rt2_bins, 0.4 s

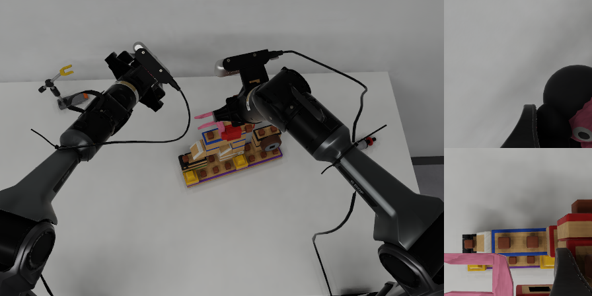R 372 -65 248, 45 15 -88, 25 -97 -3, 31. L 515 139 198, 83 -18 -53, -52 -62 -59, 68. Camera 5 1 853, 43 -3 -90, -6 -100 1

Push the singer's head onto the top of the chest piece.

0 129 131 116 127 124 131 204 103 129 140 145 103 95 110
